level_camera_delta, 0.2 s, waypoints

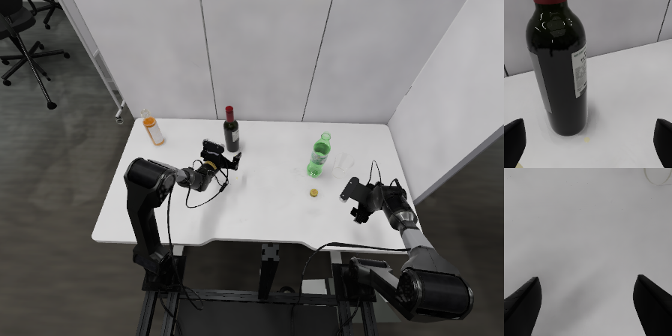R 359 807 387, 5 94 35, 57 -32 76, 69. L -98 824 621, 38 38 84, 91 1 -41, 97. Camera 937, 0 84 55, 100 0 0

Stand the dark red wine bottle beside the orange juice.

R500500500500500500501 L477498516502493499501
